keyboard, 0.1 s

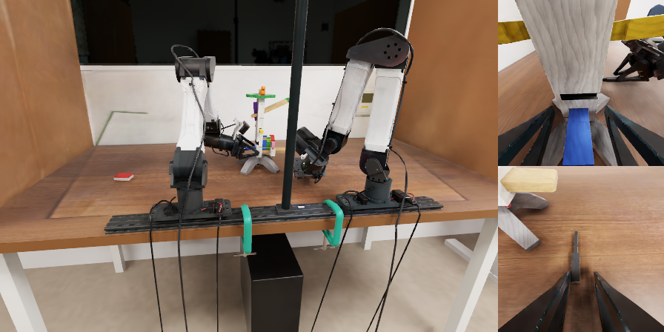R 196 361 869, -4 61 79, 100 -2 6, 34. L 22 305 977, 95 27 13, 13 3 -99, 70. Camera 378, 0 36 93, 100 0 0

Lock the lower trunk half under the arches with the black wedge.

R> f2 w1 x1 L> d2
